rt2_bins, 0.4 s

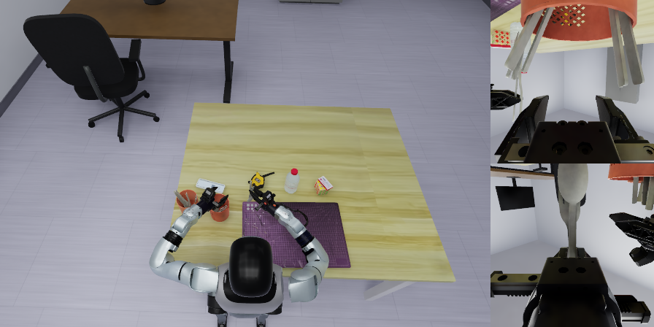R 369 26 197, 63 78 2, -78 63 -1, 9. L 360 154 178, 79 -54 -28, 56 83 -1, 55. Camera -184 20 1184, 57 4 -82, 9 -100 1

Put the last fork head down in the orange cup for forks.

0 128 128 128 128 128 128 255 142 78 159 125 126 97 76
